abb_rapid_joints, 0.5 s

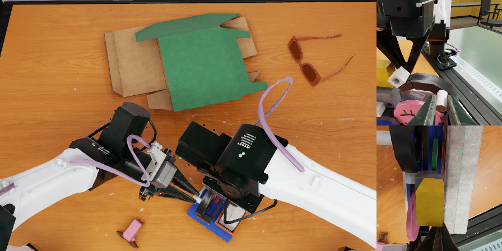R joints 57 90 78 -78 5 91, 159 -81 148, 7 -4 -100, -55 -84 0, 0. L joints -35 90 43 -7 79 52, 147 0 151, -46 -87 -16, -88 47 2, 11. Camera -7 -6 850, 40 2 -92, 0 -100 -2
T_ROB_R: MoveAbsJ [57.1,90.3,78.5,-78.2,4.8,90.7], vmax, fine, tool0;
T_ROB_R: g_MoveTo 0.0;
T_ROB_L: MoveAbsJ [-34.7,89.7,42.8,-6.7,78.5,52.4], vmax, fine, tool0;
T_ROB_L: g_MoveTo 11.2;

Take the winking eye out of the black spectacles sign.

T_ROB_L: MoveAbsJ [-34.8,83.8,31.6,5.9,79.5,71.1], vmax, fine, tool0;
T_ROB_L: g_MoveTo 7.9;
